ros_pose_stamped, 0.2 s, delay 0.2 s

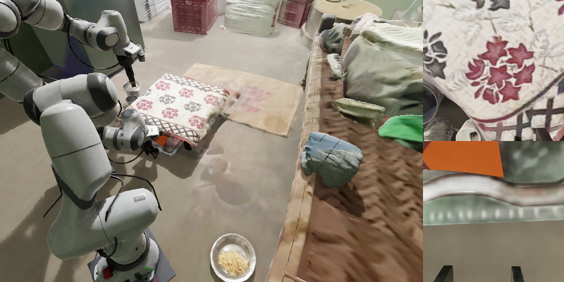R 279 194 21, 12 5 -99, 37 -93 -1, 49. L 377 471 303, 1 0 -100, -29 -96 0, 86. Camera 73 -608 1008, 41 52 -75, 79 -62 0
right_pose: {position: {x: 0.2788, y: 0.1944, z: 0.0205}, orientation: {x: -0.980, y: -0.188, z: -0.064, w: 0.016}}
right_gripper: {position: 0.0485}
left_pose: {position: {x: 0.3767, y: 0.4715, z: 0.3031}, orientation: {x: 0.989, y: -0.145, z: 0.005, w: 0.001}}
left_gripper: {position: 0.0862}

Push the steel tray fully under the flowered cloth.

right_pose: {position: {x: 0.2832, y: 0.1932, z: 0.0151}, orientation: {x: -0.972, y: -0.231, z: -0.050, w: 0.007}}
right_gripper: {position: 0.0490}
left_pose: {position: {x: 0.3765, y: 0.4714, z: 0.3032}, orientation: {x: 0.989, y: -0.145, z: 0.006, w: 0.002}}
left_gripper: {position: 0.0861}
